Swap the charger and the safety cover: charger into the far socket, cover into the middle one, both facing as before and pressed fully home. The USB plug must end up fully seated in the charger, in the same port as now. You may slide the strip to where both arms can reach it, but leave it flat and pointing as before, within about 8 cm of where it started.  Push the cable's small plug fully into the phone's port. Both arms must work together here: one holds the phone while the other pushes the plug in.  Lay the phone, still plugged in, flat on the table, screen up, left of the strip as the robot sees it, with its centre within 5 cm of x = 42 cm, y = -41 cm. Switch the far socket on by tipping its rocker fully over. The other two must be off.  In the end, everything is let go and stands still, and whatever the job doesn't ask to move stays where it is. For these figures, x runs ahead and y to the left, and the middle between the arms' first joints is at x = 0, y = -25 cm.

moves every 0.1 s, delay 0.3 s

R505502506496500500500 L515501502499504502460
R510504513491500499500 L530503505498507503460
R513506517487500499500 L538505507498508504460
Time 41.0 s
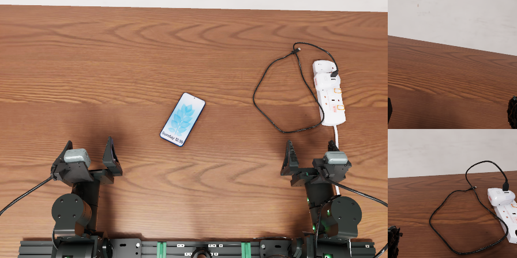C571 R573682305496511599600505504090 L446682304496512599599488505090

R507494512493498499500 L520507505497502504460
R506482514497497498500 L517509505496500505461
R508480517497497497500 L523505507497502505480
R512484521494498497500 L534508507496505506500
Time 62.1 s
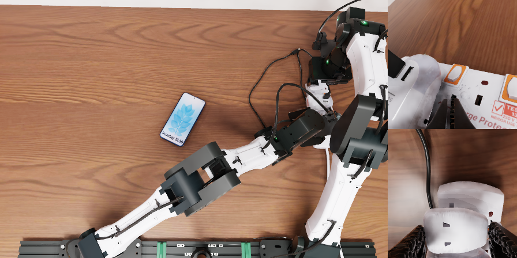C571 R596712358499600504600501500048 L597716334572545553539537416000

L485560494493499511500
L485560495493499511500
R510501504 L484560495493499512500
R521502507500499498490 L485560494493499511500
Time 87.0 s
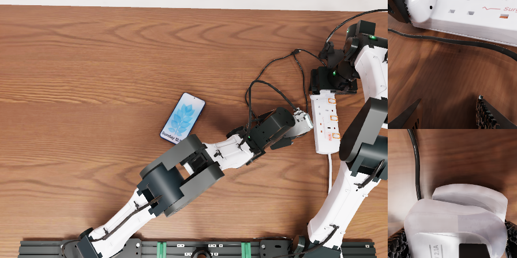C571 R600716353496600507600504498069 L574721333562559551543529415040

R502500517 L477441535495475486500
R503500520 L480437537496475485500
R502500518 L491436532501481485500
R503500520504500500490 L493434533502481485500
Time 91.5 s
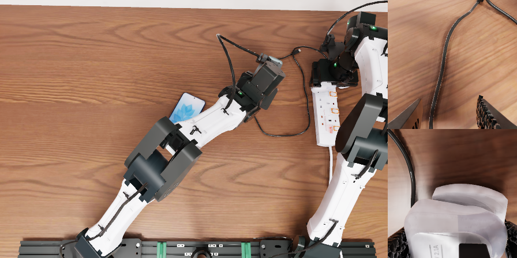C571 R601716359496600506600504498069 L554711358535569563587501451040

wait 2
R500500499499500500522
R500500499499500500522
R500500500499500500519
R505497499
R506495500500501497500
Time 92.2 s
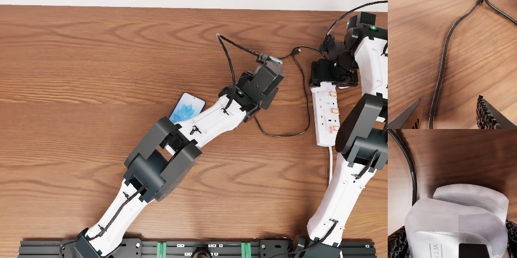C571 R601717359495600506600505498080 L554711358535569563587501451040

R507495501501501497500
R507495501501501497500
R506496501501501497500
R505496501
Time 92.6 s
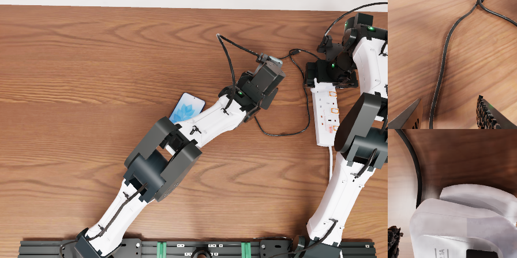C571 R600717359494600505600506499090 L554711358535569563587501451040

R504496501
R503485500
R503473500
R503473489507501498500
R504478480513501497500
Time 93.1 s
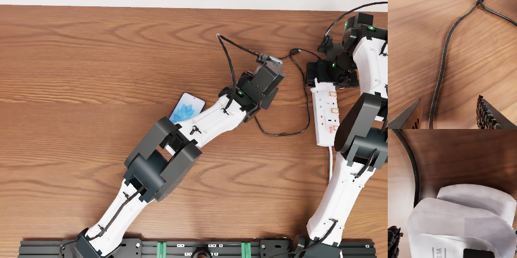C571 R600717359495600505600505499090 L554711358535569563587501451040

R504483464515501498471
R508483458516501498471
R520488467516501499487
R526493477514500501500
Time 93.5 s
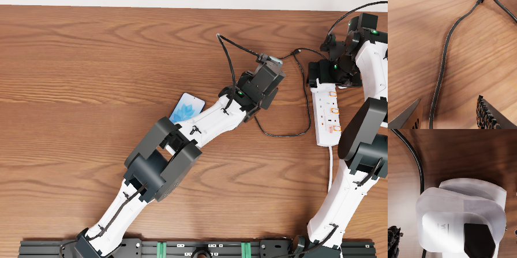C571 R600713357498599515600502499082 L554711358535569563587501451040

R519499486509499502500
R514502489508498503500
R510501494509497503500
R511498494509497503500
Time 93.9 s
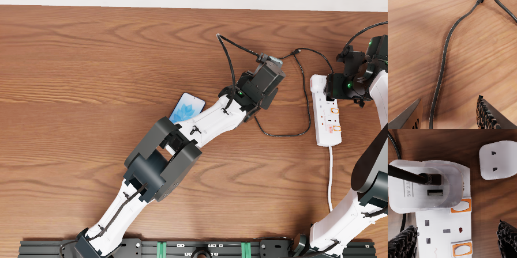C571 R609709350503594533600498496061 L554711358535569563587501451040

R509497493507498503500
R503499495505498502500
R498501497503498502500
R496503497502498502500
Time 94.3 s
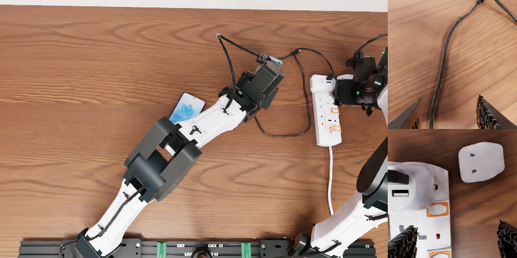C571 R614711350503591541600499496061 L554711358535569563587501451040

R496506497501498502500
R495509497500498503500
R495512497499499503500
R495512496499499503500
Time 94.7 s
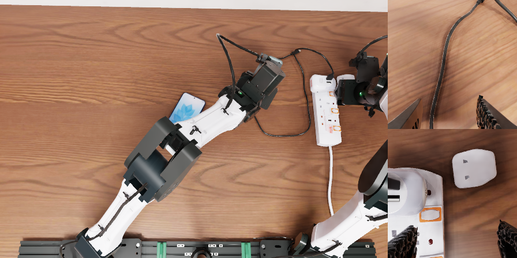C571 R616711351503590544600498497061 L554711358535569563587501451040

R495513495499499503500
R494512494498499504500
R494513493498499504500
R493513492497499504500
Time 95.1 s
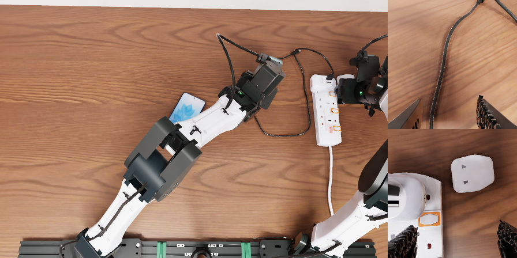C571 R616710352503589546600498497061 L554711358535569563587501451040

R493513492497499504500
R495511493498499503500
R497508495
R499504498
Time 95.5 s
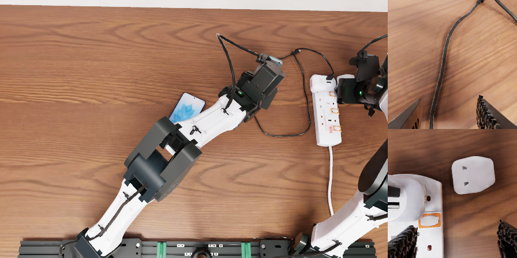C571 R616711352502589546600499497061 L554711358535569563587501451040

hold
hold
hold
hold
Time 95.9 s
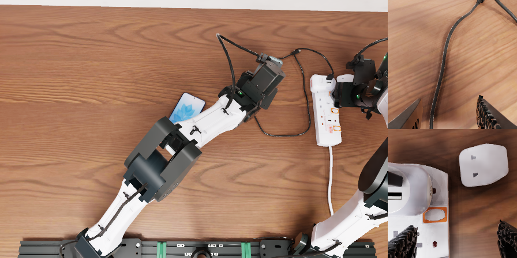C571 R614713351500590544600501498061 L554711358535569563587501451040

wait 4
R502503502500501500500 L501508506500502500500
R504507505500502500500 L501516513500504500500
R504509505 L502523519500507500500
R504508505499503500500 L503532520500508502500
R504502505 L505533514499508503500
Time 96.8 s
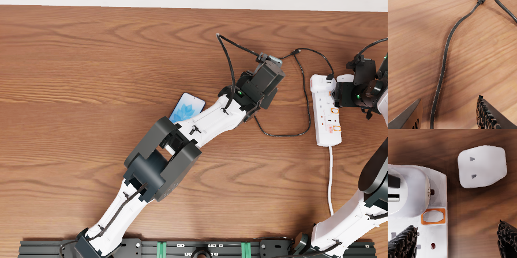C571 R615714351500589545600501498061 L554710358535569564587500451040

R504500505501503499500 L507533509499507503500
R504499506502503499500 L510527508500507502500
R504500505501503499500 L509522508500506501500
R503503502 L507524507500505502500
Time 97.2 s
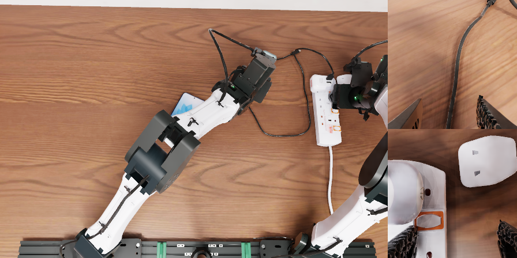C571 R615718351499590543600502498061 L552715364538568562585500448040

R502505502 L506524507500503502500
R502506502 L506523505500503502500
R502506501 L506523504
R502506499 L506522504
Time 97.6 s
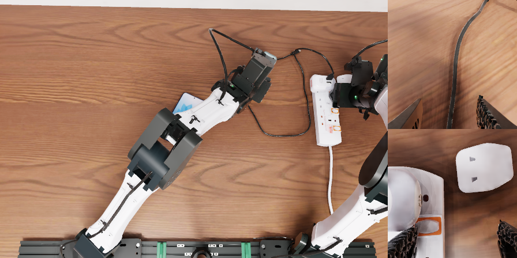C571 R615718352500589545600501498061 L554718366541568561583500444040

R501506499498503500500 L506523504
R500506499498503500500 L505521504
R499506499 L504519503
R497506500 L504516503
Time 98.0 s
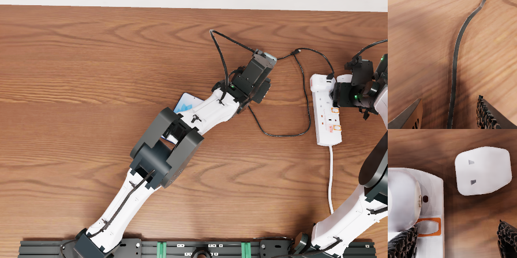C571 R616718353500589546600501498061 L554721366541568560583500444040

R496506500 L504515503
R497506499 L504515503
R498506498 L504515503
R498506498 L502515501
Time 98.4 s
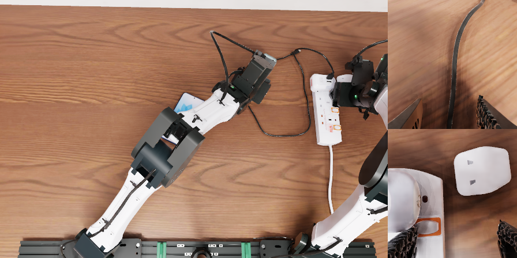C571 R616718353500589546600502496061 L554721366541568560583500444040

R498506498 L501510500
R498506498 L499509499
R498506498 L499509498
R498506498 L498509498
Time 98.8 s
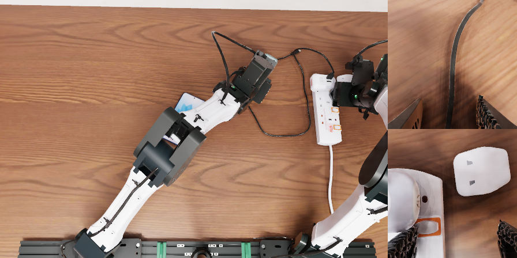C571 R616718353500589546600502496061 L556723367542568560582501443040

R498506498 L498509498
R499495496499500500500 L498509498498500501460
R501484494500500500500 L498509498498500501460
R511484499496498500500 L498508497498499501486
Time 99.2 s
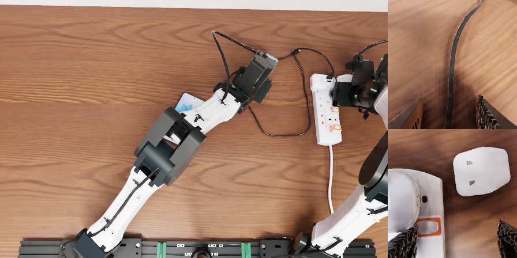C571 R616718353500589546600502495061 L556723368542568561582501442040

R520484506492495499500 L498508496
R532485522493493497500 L498508496
R535487529494491495500 L498508496
R524491534498492495500 L498508496
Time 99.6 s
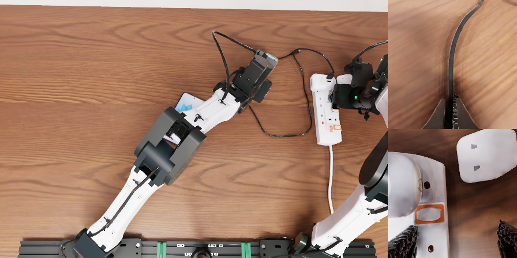C571 R616718350497593537600505495061 L556723368542567561582501442003

R515494537502494495500 L498508496
R507496529504496496500 L498500496
R503498521504497497500 L498493496
R501497515504497497500 L498493497
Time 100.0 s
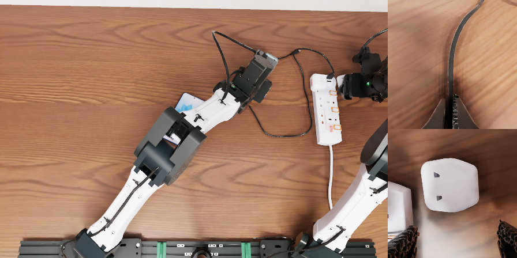C571 R624720357496596528600504499061 L556723368542567561582501442003

R501497515504497497500 L499493497
R503497512503497498500 L499493498
R506497510502497499500 L499494498
R508498508501497499500 L499493498
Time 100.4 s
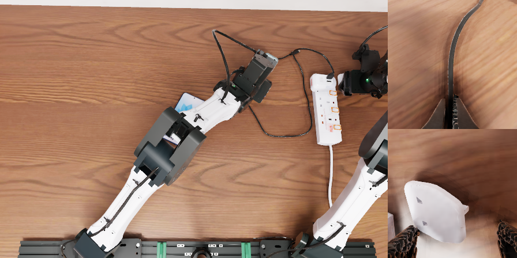C571 R626723361498595530600502500061 L556723368542568560582501442003

R509498506501497499500 L499493498
R511498505500497499500 L499493498
R513498503 L500493499
R512498502 L500493499
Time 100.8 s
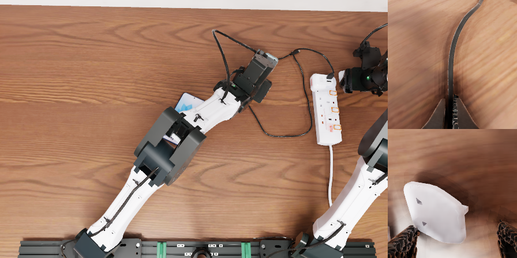C571 R627723364498595531600502501061 L556723368542569560582501442003

R509498501 L500493499
R507493500 L500493499
R506489500 L501493499
R506486500 L500494499
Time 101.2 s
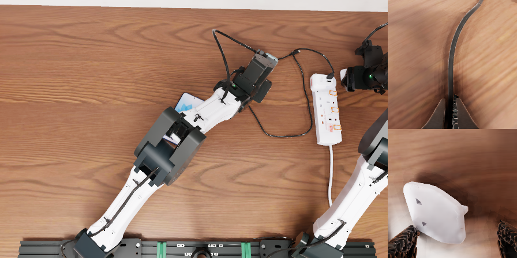C571 R629723365497595532600503502061 L555723368541569560582501442003

R506484503502499498500 L501495500
R506481505503499498500 L501495500
R506479505503498498500 L501495500
R506476506503498498500 L501495500
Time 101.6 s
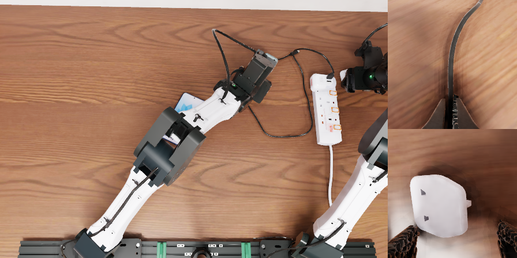C571 R629724364496596529600503502061 L555723367541570559582501443003

R506474507504498497500 L501495500
R506476508504499497500 L501495501
R505479506504499498500 L501495501
R506479507504499498500 L501495501
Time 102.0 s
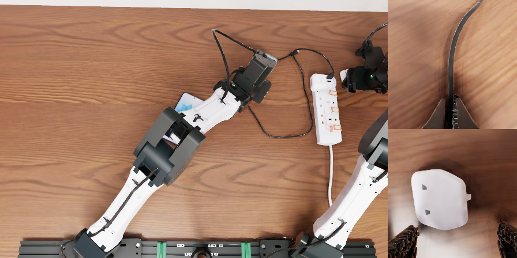C571 R629723363496596528600504502061 L555723367541570559582501443003

R505480507504498498500 L501495501
R505480507505498498500 L501496502
R505481507504498498500 L502496502
R505483506504499498500 L502496501
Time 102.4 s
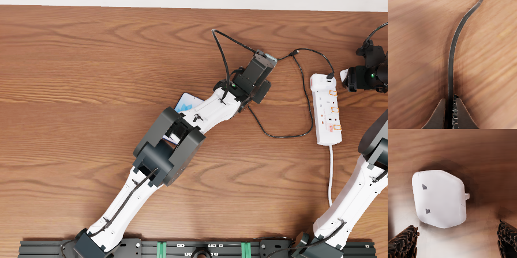C571 R629722363496596528600503502061 L555723367541570559582501443003

R503486505504499498500 L502496501
R501491502 L501496502
R500492502 L501496502
R499492500 L501496501
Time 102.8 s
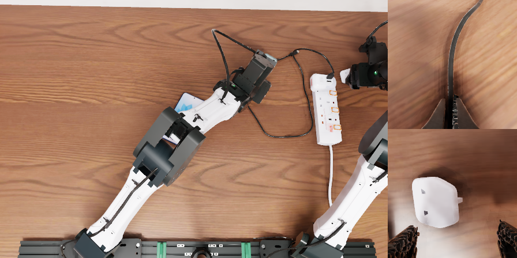C571 R630719364497595530600502502061 L555723367541570559582501443003

R499493500 L502496501
R499493500 L501496501
R499495499 L501497502
R498499498 L501496502
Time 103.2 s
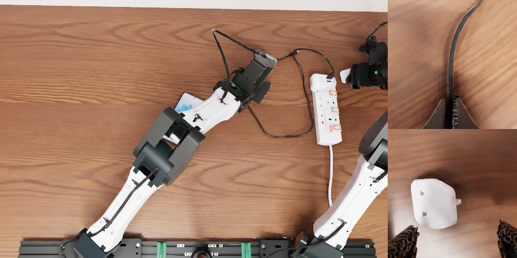C571 R630719365498595531600501503061 L555723367541570559582501443003

R498503498 L501497501
R499503498 L501497501
R499502500 L501497501
L501497501
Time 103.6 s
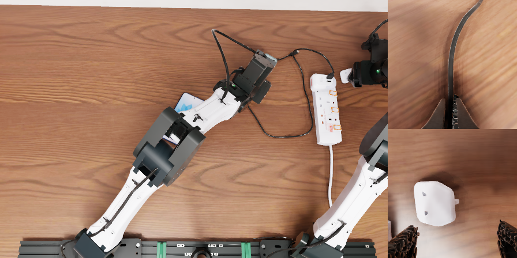C571 R630717365498595532600501503061 L555723367541570559582501443003

L501498501
L501498501
L501498501
L501498501
L501498501
hold
L501498501
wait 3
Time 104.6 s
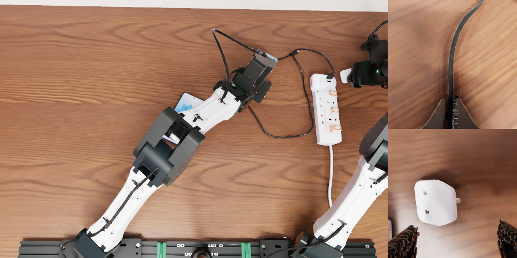C571 R630717365498595532600501503061 L555722367541569559582500443003

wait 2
R507495507499499500500
R514488515499497500500
R519492522502497499500
R518505518502497499500
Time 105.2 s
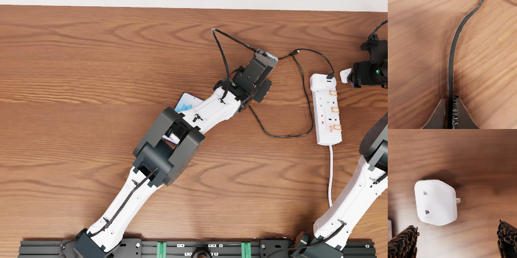C571 R630716364497595530600502503061 L555722367541569559582500443003

R510518508
R506522504
R503519502
R504517503
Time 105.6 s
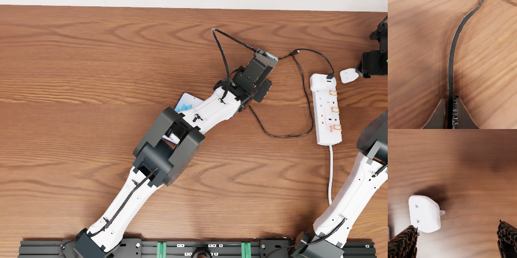C571 R635712370498595532600501505061 L555722367541569559582500443003

R504520500
R504522499
R503525498497499502500
R502528497496499502500
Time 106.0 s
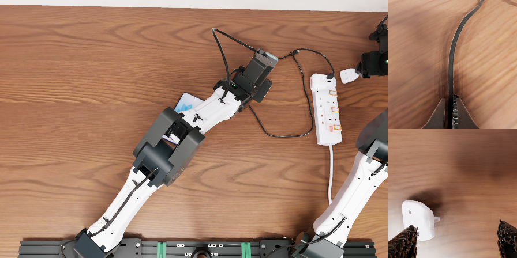C571 R636713371498594534600500506061 L555722367541569559582500443003

R502529497496499502500
R503525498
R504522499
R504523499
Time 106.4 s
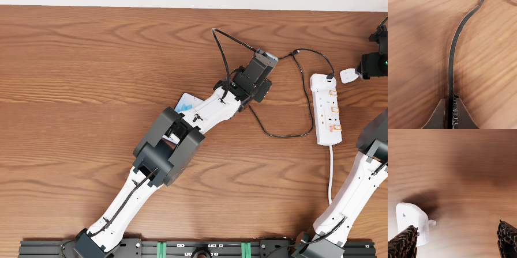C571 R636716371498594533600500506061 L555722367541569559582500443003

R503522498
R502521498
R501519498
R501519498
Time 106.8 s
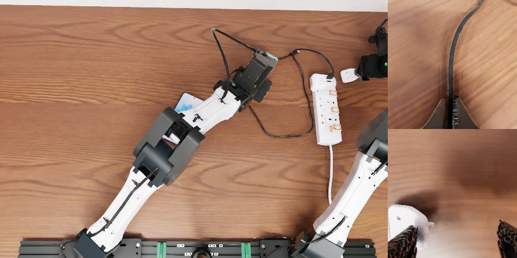C571 R637718371498594533600500506061 L555722367541569559582500443003

R501519498
R500519498
R500513497
R500507498
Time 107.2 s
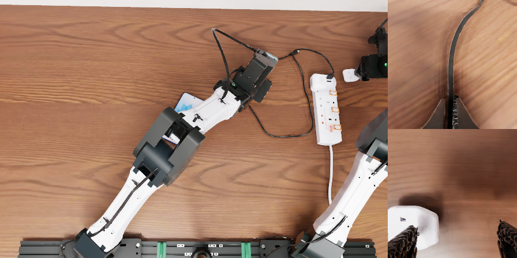C571 R637718371498594533600500506061 L555722367541569559582500443003

R500504498
R500502498
R500499498
R500497498
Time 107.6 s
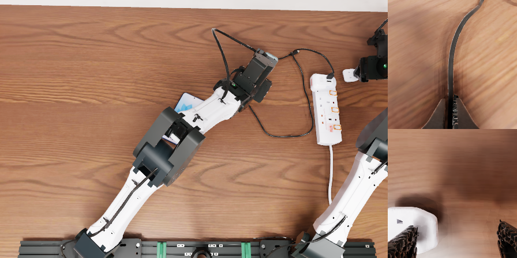C571 R637719371497594533600501506061 L555722367541569559582500443003

R500492500
R499486501
R498479502
R496473504502500498500
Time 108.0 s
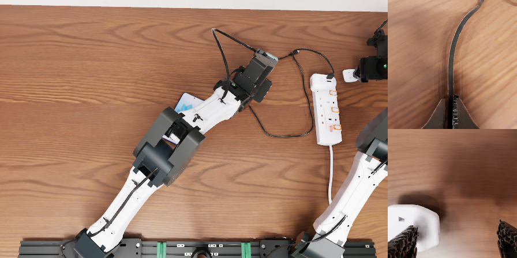C571 R637720370495595531600503507061 L555722367541569559582500443003

R497478504502500498500
R498483506503500497500
R498489504
R497490503
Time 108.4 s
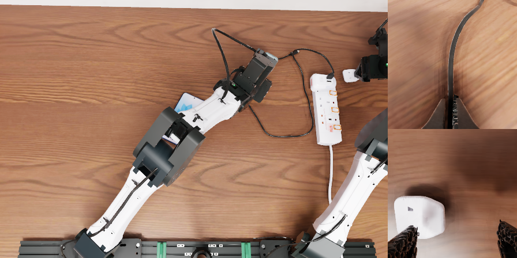C571 R636716369495595530600504507061 L555722367541569559582500443003

R497490501
R497489502
R499487502
R499487502
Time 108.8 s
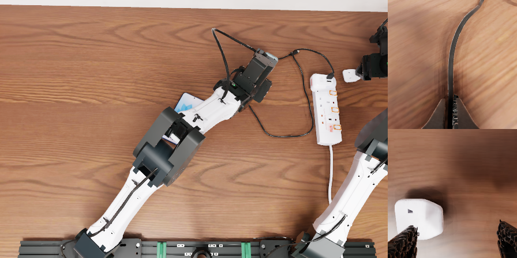C571 R636716370495595530600503507061 L555722367541569559582500443003

R499487502
R499488502
R499491502
R499497501
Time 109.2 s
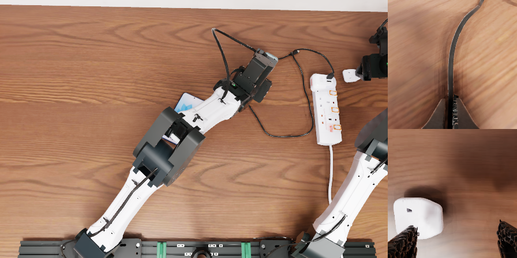C571 R636715370496595530600502507061 L555722367541569559582500443003

hold
hold
hold
R495501497505500498517
